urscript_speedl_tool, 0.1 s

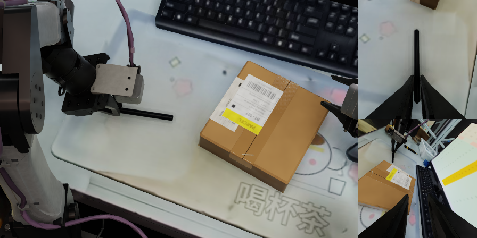R 230 733 383, -76 32 57, 30 -61 74, 36. L -113 860 422, 47 88 -8, -15 -1 -99, 13. Camera 881, 0 91 42, 100 0 0

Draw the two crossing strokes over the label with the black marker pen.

speedl(in_tool([0.004, 0.005, -0.001, 0.00, 0.00, 0.00]), a=5) # right
rq_move(153) # right
speedl(in_tool([0.000, 0.000, 0.000, 0.00, 0.00, 0.00]), a=5) # left
rq_move(255) # left
